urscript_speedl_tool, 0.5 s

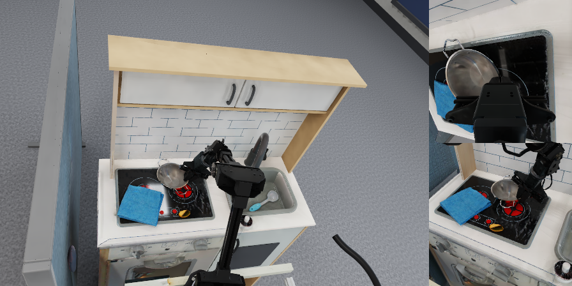R 128 819 617, -37 93 1, 93 37 4, 6. Camera 912, 18 71 68, 97 -25 0

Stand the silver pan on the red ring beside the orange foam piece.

speedl(in_tool([-0.009, -0.014, -0.024, 0.02, -0.02, 0.00]), a=5)
rq_move(255)
